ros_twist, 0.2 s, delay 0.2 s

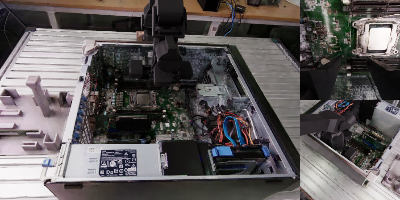R 298 24 47, 1 1 -100, 4 -100 -1, 52. Camera 780 -41 511, -67 6 -74, 0 100 8

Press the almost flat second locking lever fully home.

twist: {linear: {x: 0.136, y: -0.103, z: 0.007}, angular: {x: 0.00, y: 0.03, z: -0.03}}
gripper: {position: 0.020}
